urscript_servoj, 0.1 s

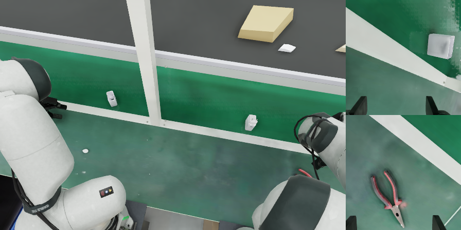R joints -61 -22 35 -160 4 146 -68, 330 -481 174, 0 -19 -98, 59 -79 16, 89. L joints 35 43 28 -102 -52 89 62, 374 594 68, 26 -76 -60, 33 -52 79, 72. Camera 5 15 950, 46 9 -89, 20 -98 0
servoj([-1.0727, -0.3877, 0.6074, -2.7842, 0.0698, 2.5469, -1.1875]) # right
rq_move(2) # right
servoj([0.6178, 0.7512, 0.4965, -1.7884, -0.9047, 1.5544, 1.0776]) # left
rq_move(49) # left

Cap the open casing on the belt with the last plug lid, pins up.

servoj([0.5686, 0.7575, 0.5866, -1.7550, -0.8312, 1.5386, 0.7133]) # left
